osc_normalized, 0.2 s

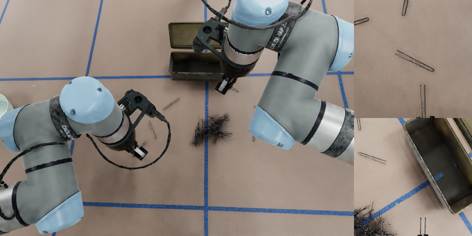R 508 -68 101, 11 7 -99, 83 -56 5, 4. L 347 193 38, 0 0 -100, -60 -80 -1, 15. Camera 160 -4 706, 38 11 -92, 3 -99 -10

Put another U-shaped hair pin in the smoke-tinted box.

[0.214, 0.077, -0.108, 0.007, -0.027, 0.123, 0.99, 0.002, -0.003, -0.040, 0.000, 0.000, 0.000, 0.65]
